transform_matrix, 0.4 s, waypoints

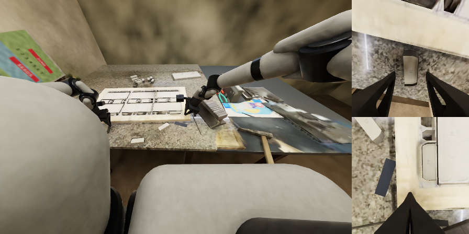R 507 -6 40, 1 43 -90, 100 1 1, 0. L 418 461 37, -1 0 -100, 26 -96 0, 53. Base. Camera 63 59 468, 70 0 -72, -1 -100 0
right matrix: -0.011 1.000 0.007 0.507 0.905 0.007 0.426 -0.006 0.426 0.011 -0.905 0.040; gripper: 0.000
left matrix: 0.964 0.265 -0.006 0.418 0.265 -0.964 -0.003 0.461 -0.007 0.001 -1.000 0.037; gripper: 0.053
base: 0.000 0.000 0.000

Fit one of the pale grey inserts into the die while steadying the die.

right matrix: -0.012 1.000 0.008 0.507 0.904 0.007 0.427 -0.005 0.426 0.012 -0.904 0.033
left matrix: 0.963 0.269 -0.013 0.416 0.269 -0.963 -0.004 0.461 -0.013 0.001 -1.000 0.024; gripper: 0.051
base: 0.000 0.000 -0.001
